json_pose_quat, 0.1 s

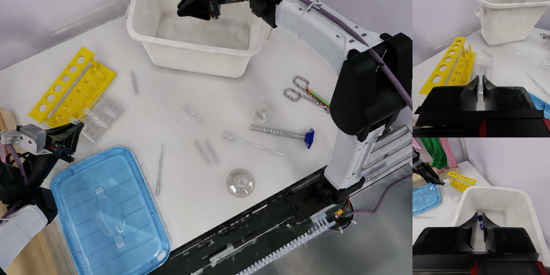R 540 -171 214, 48 85 -19, 87 -50 -3, 11. L 451 189 95, 58 -81 -10, -81 -59 1, 10. Camera 141 -27 741, 19 -9 -98, -47 -88 -1
{"right": {"position": [0.540, -0.171, 0.214], "rotation": [0.328, -0.673, -0.380, -0.543], "gripper": 0.011}, "left": {"position": [0.451, 0.189, 0.095], "rotation": [0.309, 0.661, -0.333, 0.597], "gripper": 0.010}}

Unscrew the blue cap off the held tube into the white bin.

{"right": {"position": [0.541, -0.170, 0.216], "rotation": [0.328, -0.671, -0.380, -0.546], "gripper": 0.000}, "left": {"rotation": [0.312, 0.663, -0.330, 0.595], "gripper": 0.000}}
